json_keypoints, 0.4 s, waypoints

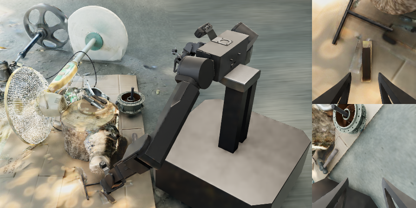R 568 -344 304, 27 48 -84, 1 -87 -49, 54. L 360 501 120, 43 -6 -90, -21 -98 -4, 44. Base. Camera -513 1278 1386, 50 -65 -56, -79 -61 0
{"right": {"points": [536.0, -400.9, 404.3, 567.8, -311.2, 322.2, 568.2, -376.0, 285.4]}, "left": {"points": [308.0, 508.4, 227.5, 353.5, 470.0, 118.5, 366.8, 532.9, 120.8]}, "base": [0.0, 0.0, 0.000]}

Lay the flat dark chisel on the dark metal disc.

{"right": {"points": [536.3, -400.9, 404.3, 568.0, -310.9, 322.4, 568.5, -376.5, 285.2]}, "left": {"points": [313.2, 507.6, 207.7, 358.7, 468.6, 98.7, 371.9, 532.4, 100.9]}}
